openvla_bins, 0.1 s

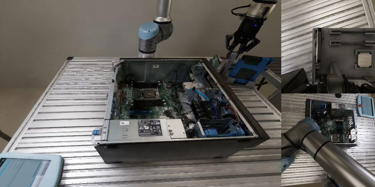R 453 -187 605, -5 72 69, 96 22 -16, 30. Camera 477, 3 -70 -72

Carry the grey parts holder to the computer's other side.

128 128 128 128 128 128 1
